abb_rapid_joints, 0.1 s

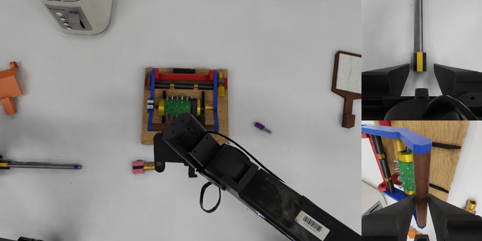R joints 50 97 74 -36 13 -47, 302 -3 105, 49 25 -83, -86 0 -50, 19. L joints 50 114 78 -77 18 -35, 214 468 23, -2 -48 -87, -100 2 1, 41. Camera 160 5 759, 24 0 -97, 2 -100 0
T_ROB_R: MoveAbsJ [50.4,96.5,74.4,-36.3,13.0,-47.1], vmax, fine, tool0;
T_ROB_R: g_MoveTo 19.2;
T_ROB_L: MoveAbsJ [49.6,114.2,77.9,-77.4,17.9,-35.4], vmax, fine, tool0;
T_ROB_L: g_MoveTo 41.2;

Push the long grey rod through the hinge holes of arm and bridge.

T_ROB_R: g_MoveTo 0.0;
T_ROB_L: MoveAbsJ [49.0,113.8,76.3,-75.2,18.5,-36.3], vmax, fine, tool0;
T_ROB_L: g_MoveTo 42.3;
